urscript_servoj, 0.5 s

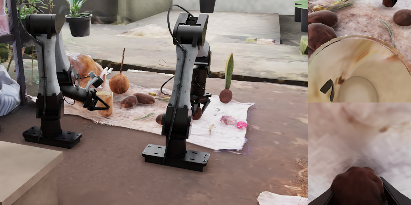R joints 0 117 78 -54 -2 -55, 357 -210 17, -4 4 -100, 82 -57 -6, 45. L joints 17 92 23 7 60 57, 280 152 45, 47 -76 -44, -84 -54 3, 65. Camera -894 -436 524, 90 29 -34, 31 -95 1
servoj([0.0059, 2.0391, 1.3640, -0.9409, -0.0394, -0.9560]) # right
rq_move(139) # right
servoj([0.2906, 1.6061, 0.4068, 0.1151, 1.0417, 0.9977]) # left
rq_move(86) # left

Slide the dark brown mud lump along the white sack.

servoj([0.0051, 2.0479, 1.3822, -0.8897, -0.0483, -0.9567]) # right
rq_move(146) # right
servoj([0.2935, 1.6505, 0.4072, 0.1825, 1.0850, 0.9904]) # left
rq_move(93) # left
